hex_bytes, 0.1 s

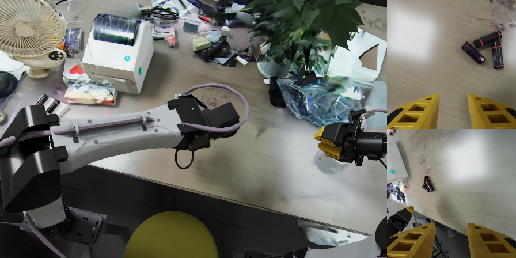R 379 544 235, -61 71 36, 60 71 -37, 33. L 20 594 262, -4 91 41, 100 0 10, 29. Camera 698, 6 90 43, 100 -7 0

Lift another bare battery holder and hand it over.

800800800800800800A317E587F80F8068197CEAD2
